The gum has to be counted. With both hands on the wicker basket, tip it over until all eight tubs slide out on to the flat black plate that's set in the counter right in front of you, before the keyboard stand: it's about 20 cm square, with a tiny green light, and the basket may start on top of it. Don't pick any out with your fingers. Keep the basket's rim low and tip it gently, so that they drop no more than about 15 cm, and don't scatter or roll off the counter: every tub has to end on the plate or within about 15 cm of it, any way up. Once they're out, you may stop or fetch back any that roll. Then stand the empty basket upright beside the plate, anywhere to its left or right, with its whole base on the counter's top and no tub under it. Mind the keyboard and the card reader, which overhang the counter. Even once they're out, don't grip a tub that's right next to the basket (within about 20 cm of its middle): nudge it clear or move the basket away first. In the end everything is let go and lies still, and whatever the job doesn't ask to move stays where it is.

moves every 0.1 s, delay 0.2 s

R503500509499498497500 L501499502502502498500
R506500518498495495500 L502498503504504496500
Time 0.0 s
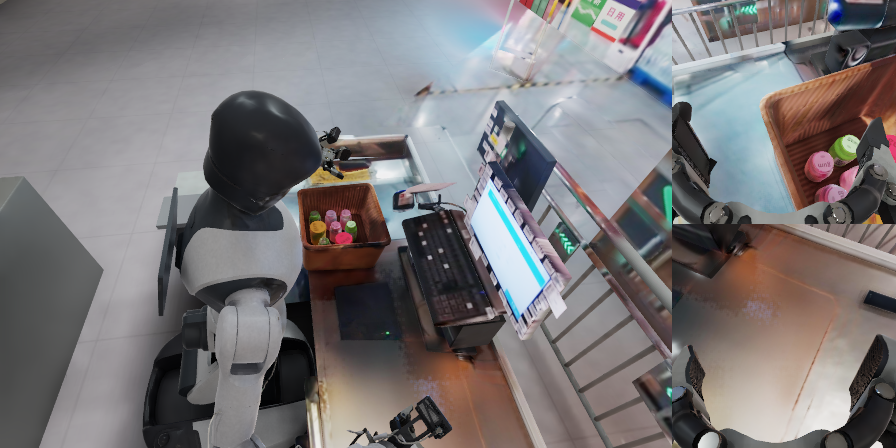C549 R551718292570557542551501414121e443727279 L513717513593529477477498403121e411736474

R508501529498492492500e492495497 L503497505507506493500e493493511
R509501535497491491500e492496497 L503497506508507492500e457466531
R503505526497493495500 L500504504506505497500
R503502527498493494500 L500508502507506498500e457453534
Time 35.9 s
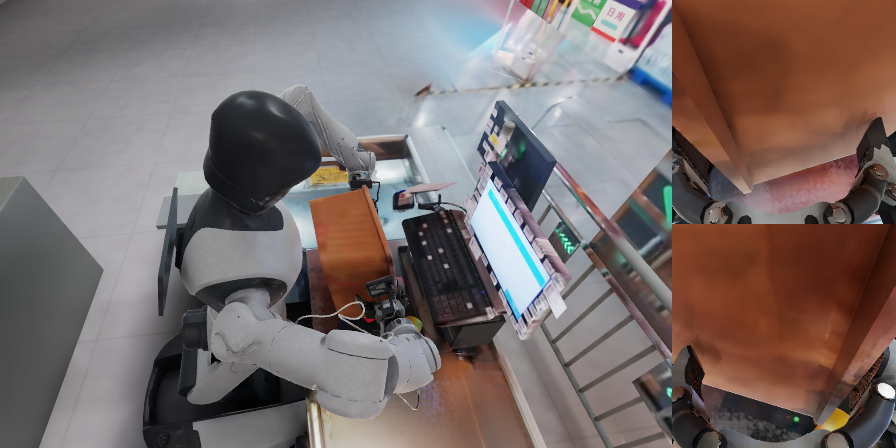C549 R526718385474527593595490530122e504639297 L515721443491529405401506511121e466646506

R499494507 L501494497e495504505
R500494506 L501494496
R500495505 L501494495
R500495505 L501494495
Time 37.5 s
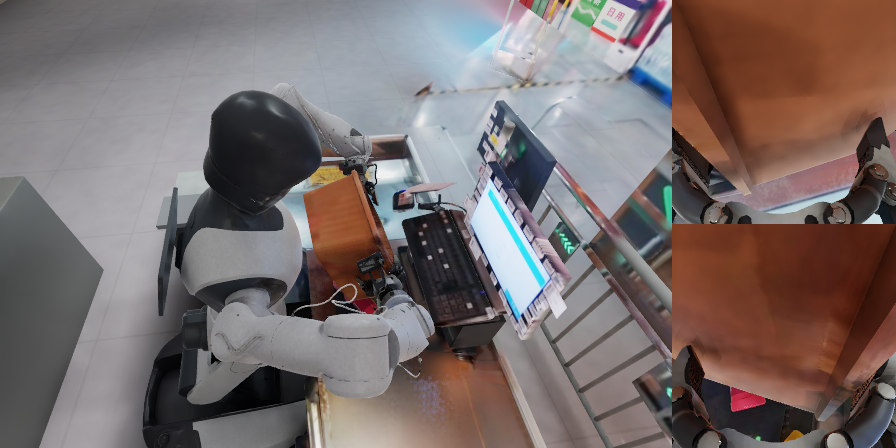C549 R527716400478534591590471532122e505636303 L516718458498534406404527512121e454650513

R489494529503497486500 L488492517500498484500e455521514
R487494524503497487500 L487493512500498486500e453525513
R489495515503497491500e501501501 L490492504499498489500
R490495511502497492500e501502498 L491491500499499490500
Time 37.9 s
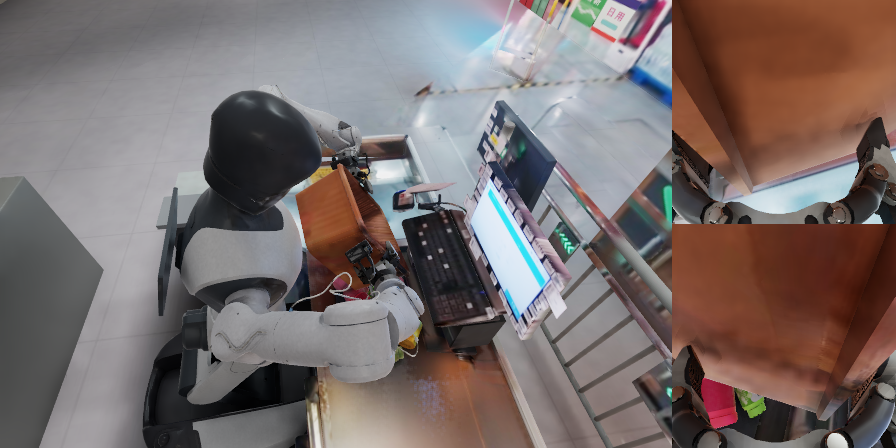C549 R524715411483536592581453534122e506634308 L512718468507537407412545511121e439656518

R491494512503498492500 L491492501499498490500
R492494510503498494500 L494492499499499492500
R492496507502498496500 L498491497497499492500e479539497
R492496508502498496500 L496490497498500493500
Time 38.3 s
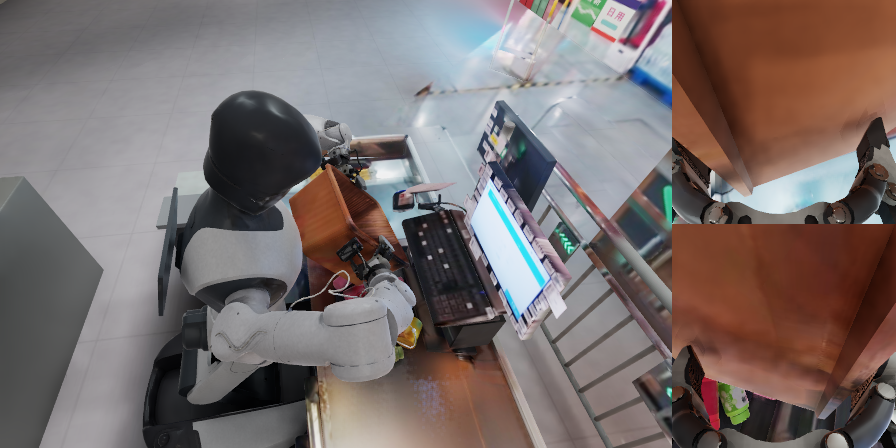C549 R522715415484537592574444535122e506634309 L508718471513539409416554511121e425668520

R492495508503498496500 L494492497498500494500
R492495508503498496500 L494492496498500495500
R492495508503498496500 L494493496498500495500e489505497
R491495509502498496500 L493494496498500495500e489501497
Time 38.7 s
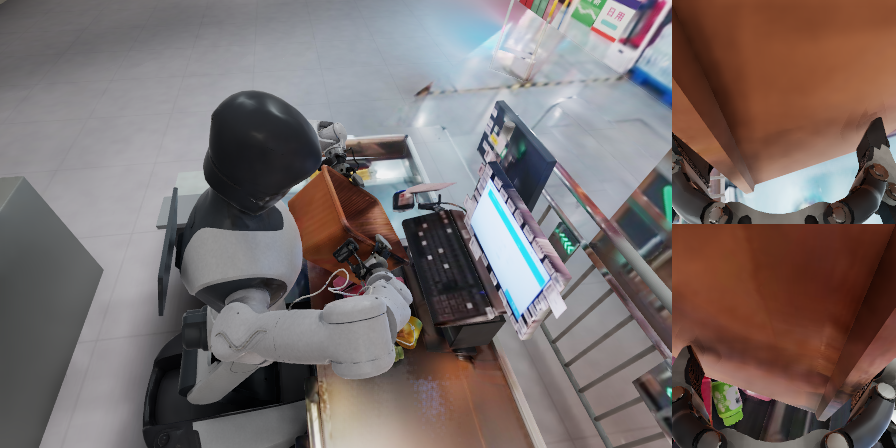C549 R520715416485537592570438536122e506633310 L507718472519538410421561510121e418682518

R490495509502498496500 L492494496498500495500
R488494511503497494500 L489493498498500493500
R485493513504496493500 L486491500499500492500
R484493515504496492500 L485491501499499491500e478506491
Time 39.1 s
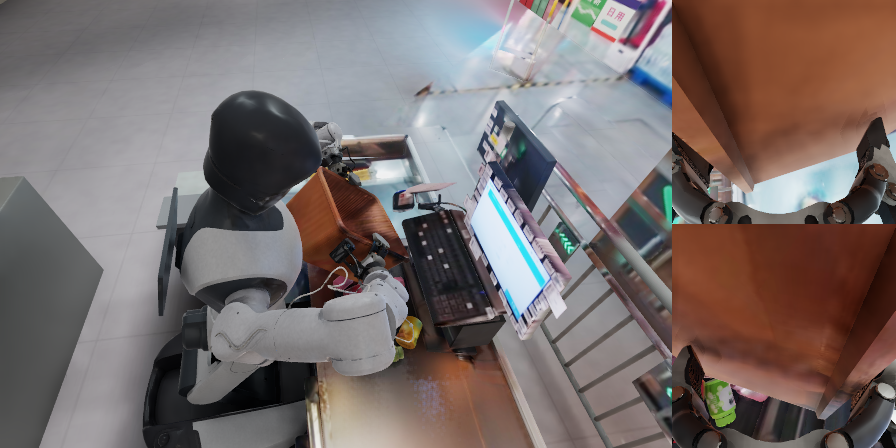C549 R519716417487537592565433536122e506633311 L505718474523538411425566509121e413684517

R484493515504496492500 L486491501499499490500e478501491
R483493515504496493500e503502505 L484492502500499492500
R482493516505496493500e504503505 L484492502500500492500
R483494516505496493500 L485491502500500491500
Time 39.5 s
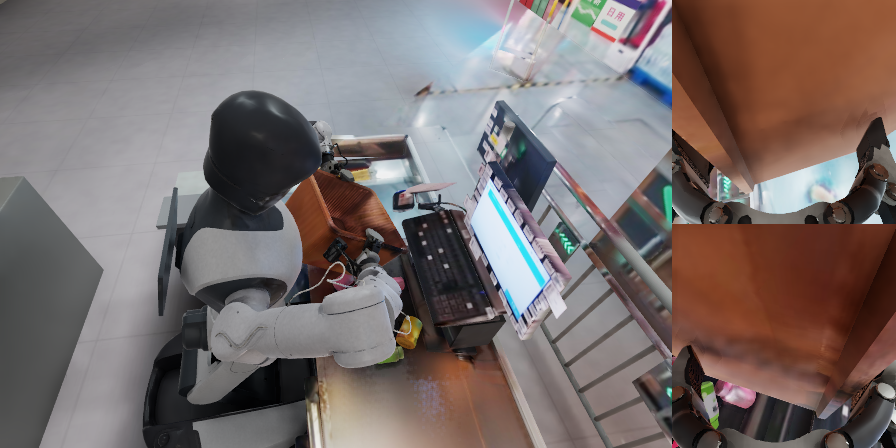C549 R516715421488536593556425536122e507632314 L500718477530538412433574509121e404688513

R483494516504496493500 L486492502500499491500e480497490
R484495518504495492500 L487495504500499491500e481492492
R485497519505495492500 L487497505500499492500
R486499519505495493500 L488498505500499492500
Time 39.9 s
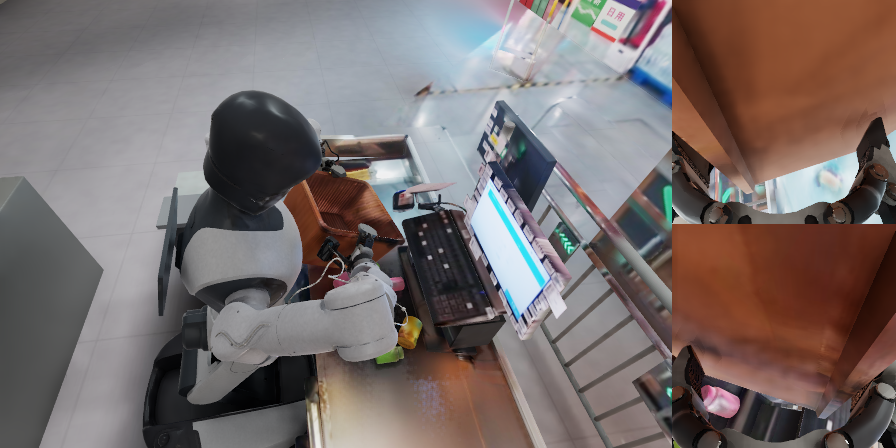C549 R513715425489534594547419535122e508633316 L496717480537537415441580510121e397690509

R486499520505496493500 L488498505501499491500e486494492
R486500522505496493500 L489500507501499491500e487489494
R485502523505495493500e509511519 L489502508500499493500
R486502523505494493500e509512519 L489503509500499492500
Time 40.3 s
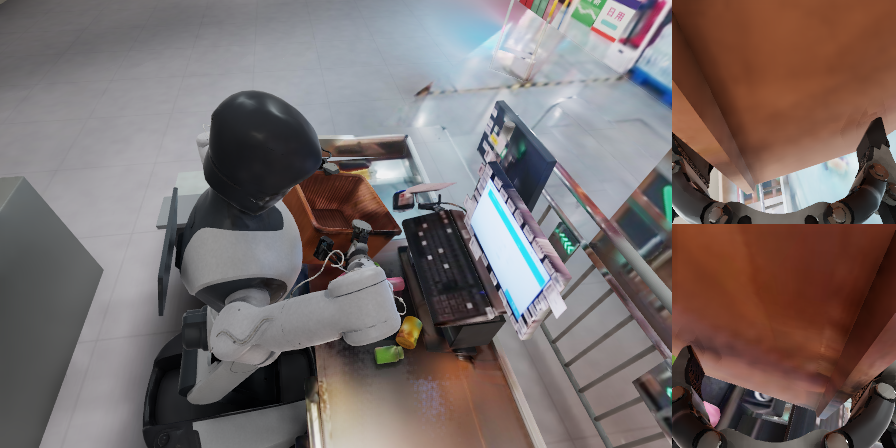C549 R510716430490531594536413533122e509634323 L491718485544536418451586511121e391689505

R485503523505495493500 L489502509501499491500
R484510527506495492500 L489510512501499491500e493489497
R482516531506494492500 L488517515501498491500e496484501
R481518529505494494500e512528527 L488520514501498494500
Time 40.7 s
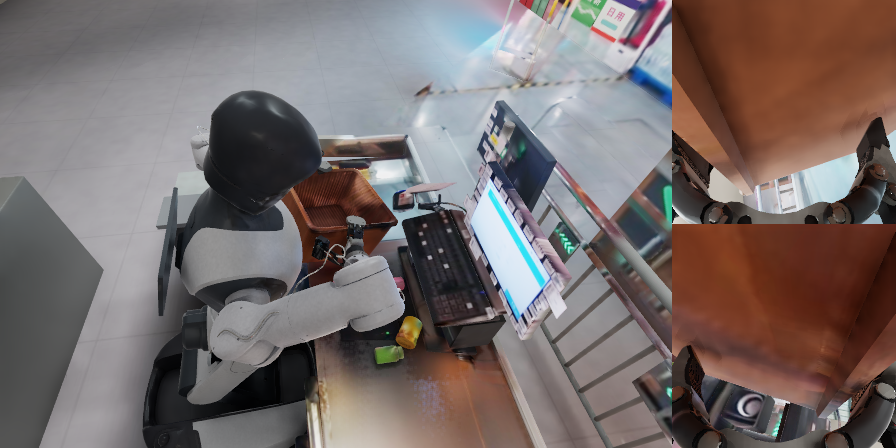C549 R508720438489528595522407530122e513638332 L487722492552533421462592514121e387688502

R482521526505495495500e513533520 L490523511500499495500
R484524525505496497500 L492525510500499494500
R485523523504496497500 L494524508500499494500e507491508
R491523520504495497500e509538512 L499524504500499495500e512487512
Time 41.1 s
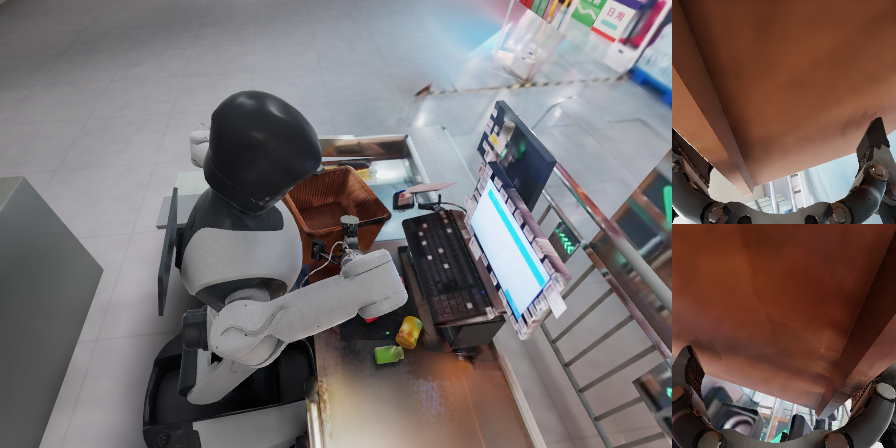C549 R506730448488525596511404526122e517648342 L482732501558532425470594517121e386685502

R495526519504493498500e512545503 L503528501499498497500
R500522517505496500500 L505523499499499497500
R509514516504497501500 L516516500499500497500e522497516
R513510516503497501500 L526511502e530493521
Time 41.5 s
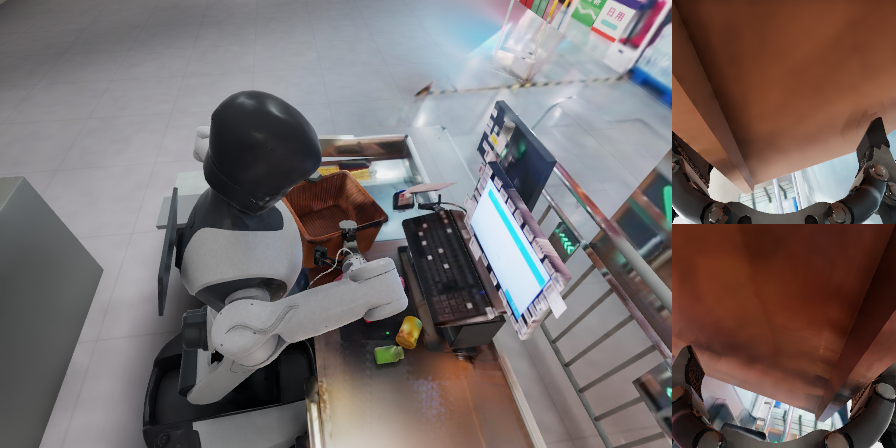C549 R506742453484524596504403525122e520662347 L481744505563530429475595518121e390684506

R515507515503497501500e504529495 L526510500499501499500
R506502512503498501500e503524493 L517505498
R506498510503499502500 L516500497
R505497511503499502500 L517499499
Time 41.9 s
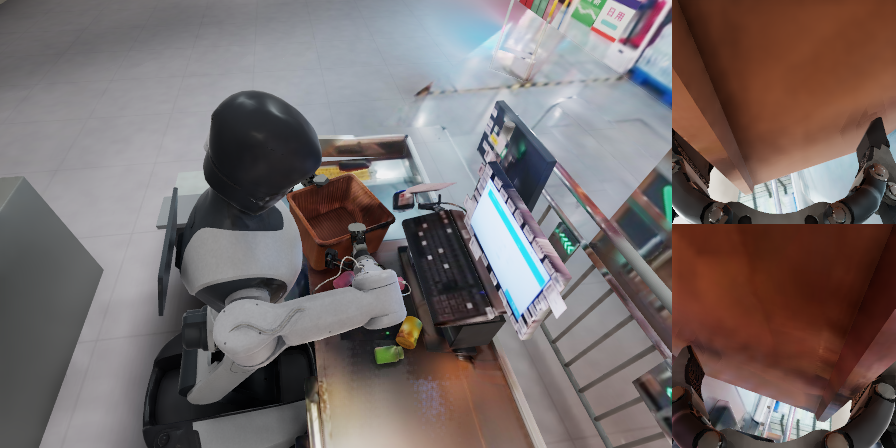C549 R514749457482524596502403524122e521672347 L488750508565530430475595518121e399683512

R505496511503499501500 L517498499e522492511
R501496510503499501500 L514498498e520491509
R498496509503499502500 L510500497
R494495508502498502500 L506499497
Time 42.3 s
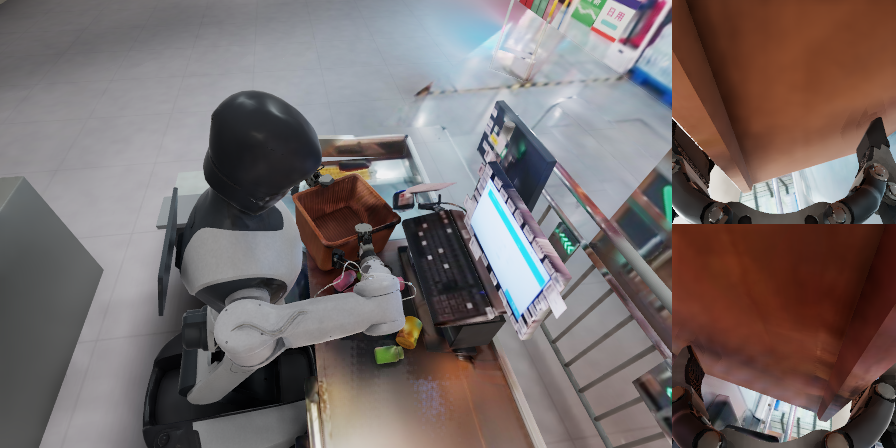C549 R520751458483523596502403524122e522677346 L494751510565529430476596518121e406682515

R494493508502498501500 L506498497
R494493508503499501500 L505498497
R495494508503499501500e500507500 L505499498
R495494508502498501500 L505499498
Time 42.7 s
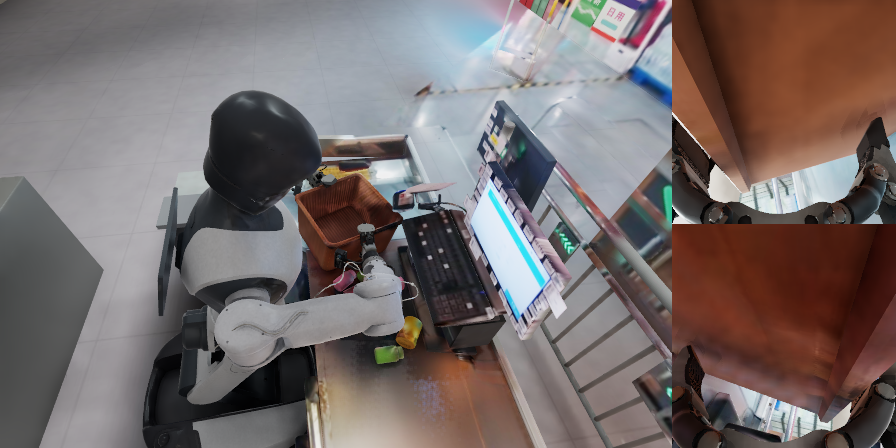C549 R522752459483524596502403524122e522678346 L496752510565529430476596518121e410681516

R496494508502499502500 L505499498
R496494507503499502500 L505499497
R494494506503499502500 L503499497
R493493506 L502499496
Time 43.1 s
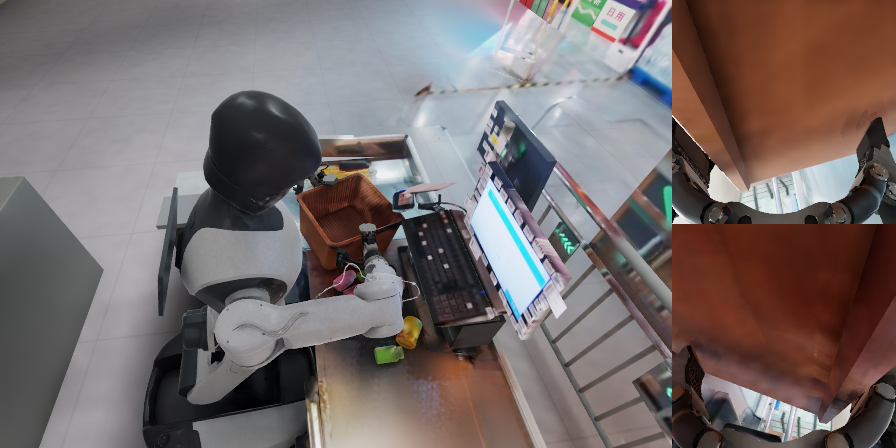C549 R524752459483524596502403524122e522680346 L497752511565529430477596518121e412680517

R492493506 L501499496
R492493506 L501499496
R492493506 L500499496
R492493506 L500499496
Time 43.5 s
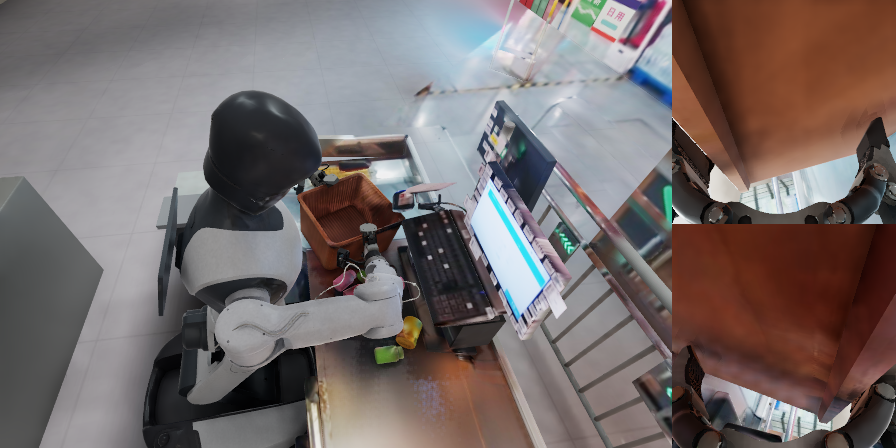C549 R524752460483523596503403524122e522680346 L498752511565529430477596518121e413680517

R492493506 L500499496
R492493506 L500499496
R495495503501499501500 L499500498501500501500
R499498501501500500500 L498501501
R499495495 L496497505
R500492489 L495494509
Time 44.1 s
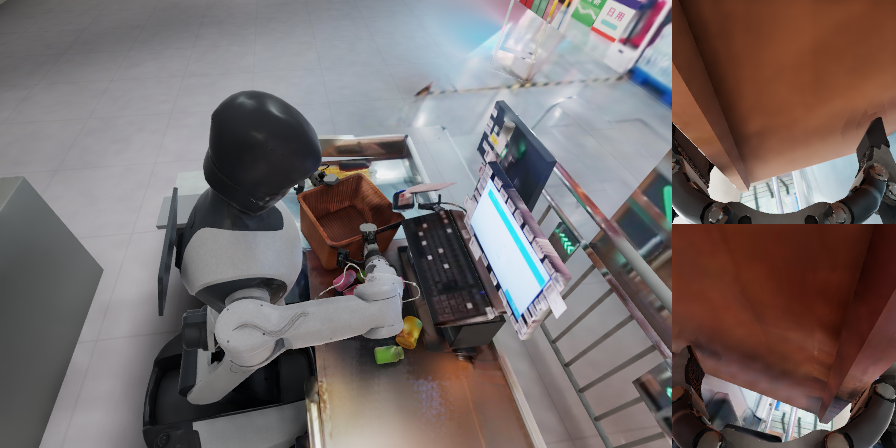C549 R524752460483523596503403524122e522680346 L498752512565529430476595518121e413680517

R503486481 L494487513503498501500
R505481475 L492483514506497501500
R506473465500503504500 L492474514509497500500
R506468458500506508500 L493468514509497500500
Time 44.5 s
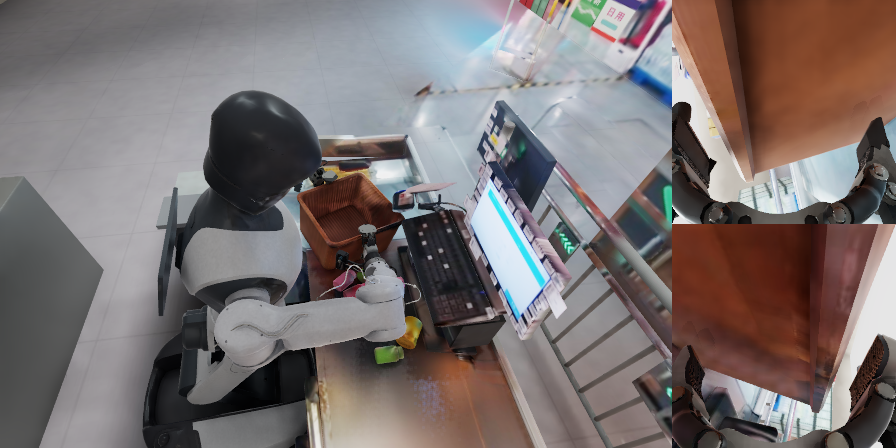C549 R523748455482522596503403523121e523676341 L495749515564533431474594521121e409679516

R509466453501509512500e498479440 L496464511510497499500
R511465450501510515500e493485433 L497465507510497500500
R513464450502511517500 L498466504508497500500e479487488
R513463451502512516500 L499466502507498499500e484485491
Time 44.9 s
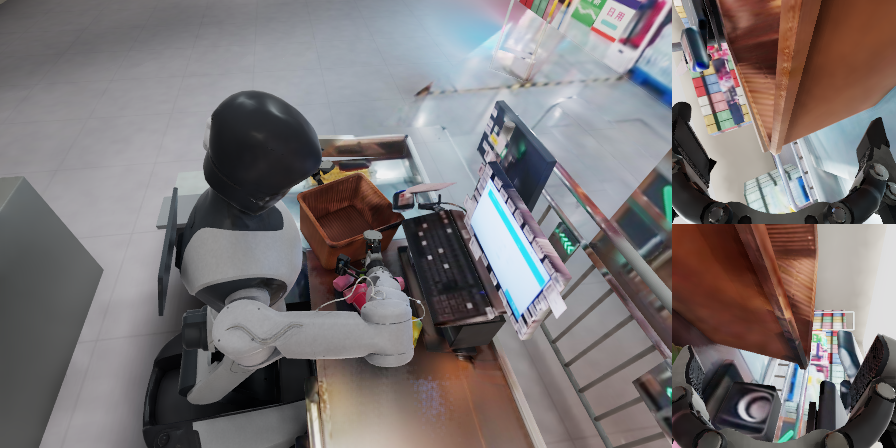C549 R525737438487521597517404523121e522666323 L493738519566543438471590532121e397678511

R512465450501512516500 L498469501506498500500
R511465449501511516500 L498469502506498500500
R512464450502512516500e461497435 L499468501507498500500
R512464450502512516500e454504436 L500467499507499500500e489486492
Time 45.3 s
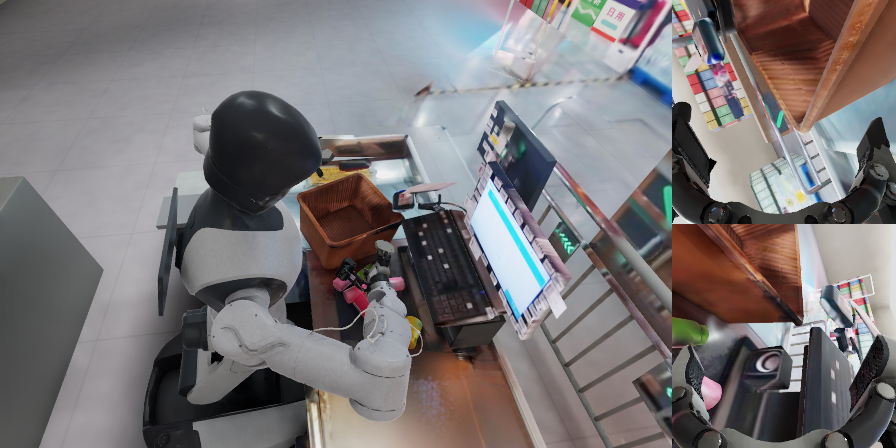C549 R528725418497519598543412519121e515661299 L492725520568548445470587539121e390674507

R513462450503512516500 L500467498507499500500e491484493
R513462450503512515500 L500470499506498500500
R513463450503512515500 L500469499506498500500
R513463451503513514500 L500468499507498500500
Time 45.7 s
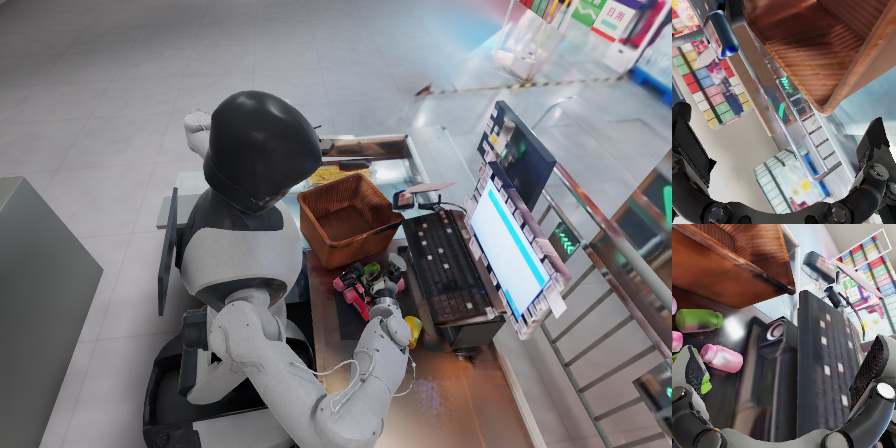C549 R531714401505520598563423512121e500660278 L493714520569553450469584545121e386671504

R510474470503508507500e458530475 L500480499505500500500e496490496
R505484491503503501500e484518491 L499493500e499491498
R501497499
hold
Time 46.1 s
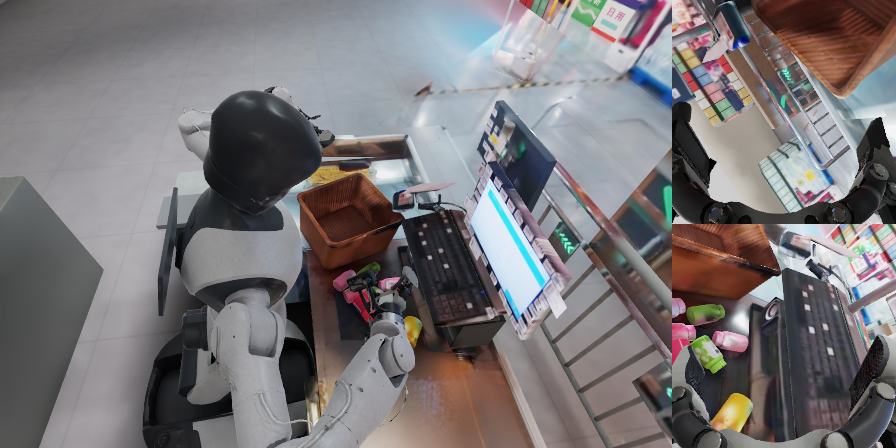C549 R535702384515520597577436501121e479668263 L493703519569556455468580551121e384668502

hold
hold
hold
hold
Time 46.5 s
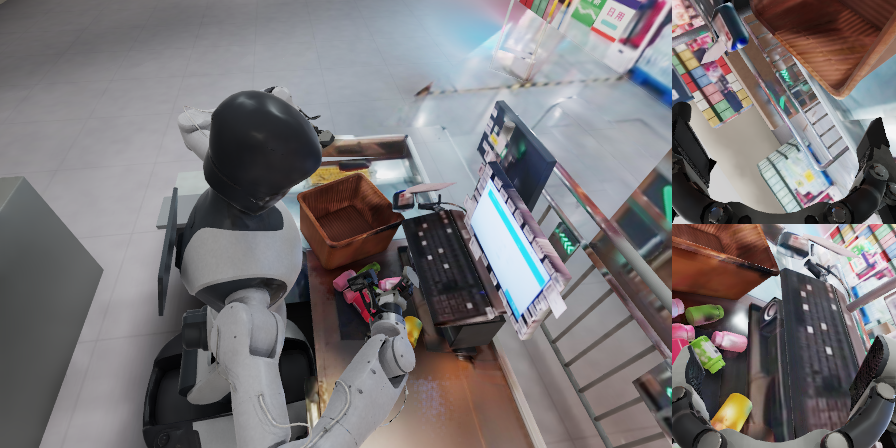C549 R536702384515519597577436500121e478670262 L492703519569557455468580551121e384667502

hold
hold
hold
hold
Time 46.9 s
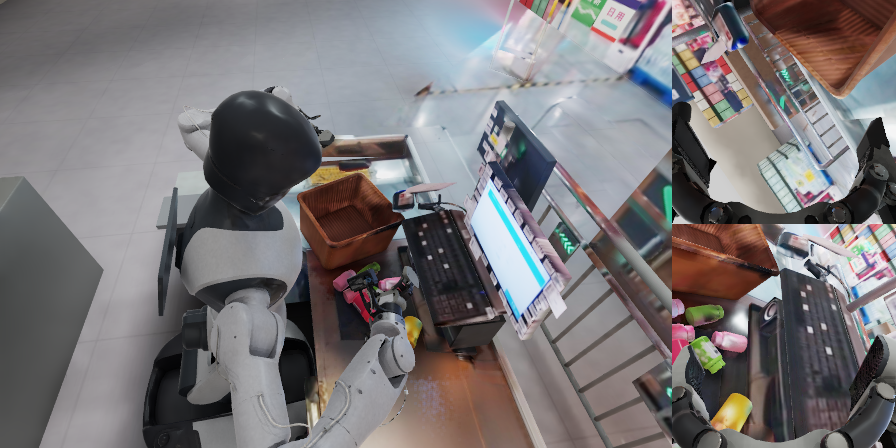C549 R535702384515519597577436500121e478670262 L493703519569557455468580551121e384667502

hold
hold
hold
hold
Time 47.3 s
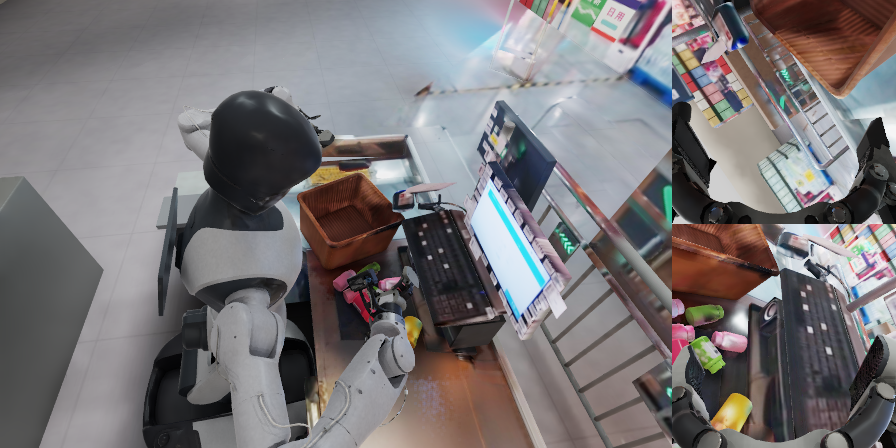C549 R535702384516519597577436500121e478670262 L493703519569557455468580551121e384667502

hold
hold
hold
hold
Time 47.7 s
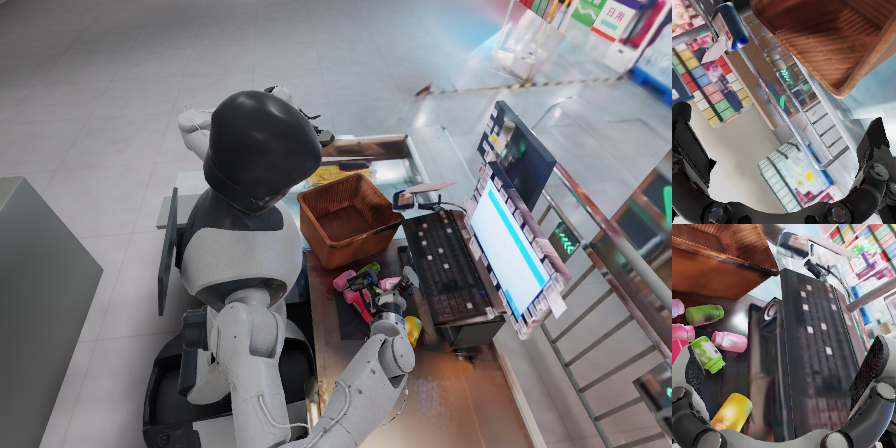C549 R535702384516519597577436500121e478670262 L492703519569557455468580551121e384667502

done
